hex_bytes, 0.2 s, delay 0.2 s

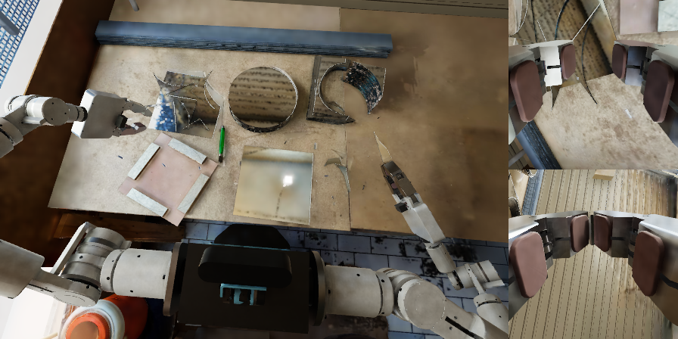R 470 856 301, -47 -21 86, -13 -95 -30, 18. L -443 955 527, 30 86 42, -51 51 -69, 51. Camera 1088, 1 95 31, 100 -1 0

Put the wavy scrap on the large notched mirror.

929938A18768905823D3D8008008008008008007FB
